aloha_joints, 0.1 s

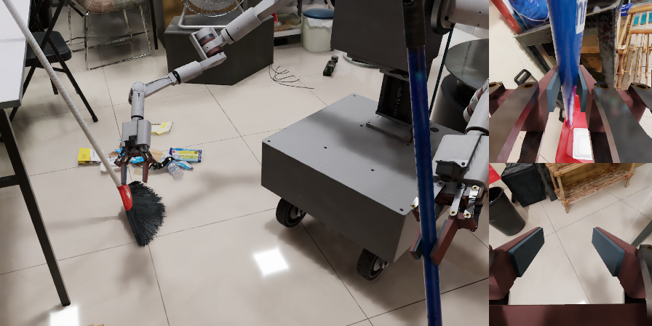R joints 134 -55 -121 -49 97 56 -57, 745 -356 417, 54 62 -57, 65 -74 -19, 60. L joints -135 -34 147 -116 -3 67 -53, 777 504 781, 90 17 -39, 3 -94 -35, 19. Torso joints 182. Base. Camera 1247 638 1209, -57 -59 -56, -72 69 0
[-2.349, -0.591, 2.571, -2.028, -0.051, 1.167, -0.917, 0.24, 2.341, -0.969, -2.117, -0.857, 1.688, 0.974, -1.002, 0.76, 0.182, 0.000, 0.000, 0.000]

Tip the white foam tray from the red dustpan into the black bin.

[-2.350, -0.621, 2.599, -2.042, 0.002, 1.209, -0.916, 0.00, 2.341, -0.969, -2.117, -0.857, 1.688, 0.974, -1.002, 0.77, 0.182, 0.000, 0.000, 0.000]
